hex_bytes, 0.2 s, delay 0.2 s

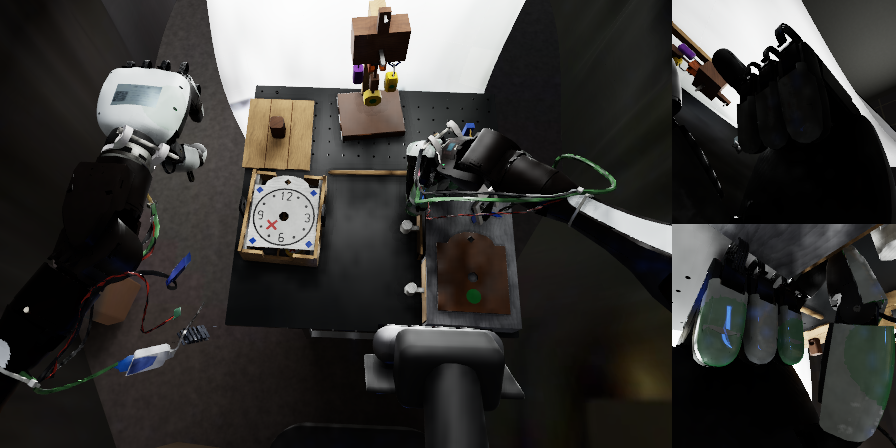R 135 750 322, -63 70 -35, -10 -52 -85, 0, tips 40 83 64, 42 62 71, 23 76 1, 39 72 -12, 53 71 -25. L -191 536 343, 57 75 33, -4 -37 93, 29, tips 33 -100 75, 36 -49 83, 15 -76 10, 30 -76 -4, 44 -76 -15. Camera 784, 0 93 36, 100 0 0

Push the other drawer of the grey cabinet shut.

7FE7FB7FE800800800FF3800800800800800800800800800800800800800800800800800800800800800A54800800800800800800800800800800800800800800800
